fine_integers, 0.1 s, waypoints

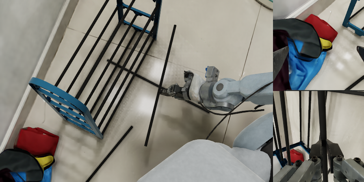R 334 -234 184, 56 46 -69, -53 -45 -72, 8. L 302 333 234, 77 -23 -59, -27 -96 1, 101. Camera 106 47 1455, 22 -16 -96, -59 -81 0
33422,-23410,18373,-21555,10107,-4368,846,30249,33332,23419,26633,-3612,13476,10140

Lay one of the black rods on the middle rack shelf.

33893,-16400,23080,-20376,9636,-4826,0,30249,33332,23419,26633,-3612,13476,10140
